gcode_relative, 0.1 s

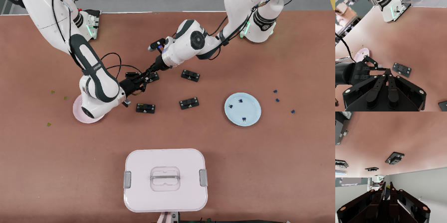R 334 -107 112, -70 61 -38, -67 -74 4, 16. L 322 -92 129, -11 -61 -79, -70 61 -37, 3. Camera 869 28 1034, -35 -3 -94, -1 100 -2

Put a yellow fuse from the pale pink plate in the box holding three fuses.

T1 G91 G1 X0.0 Y0.0 Z0.0 A0.4 B-0.1 C0.0 S29.1
T2 G91 G1 X-0.1 Y0.8 Z0.0 A0.0 B0.0 C0.0 S0.0
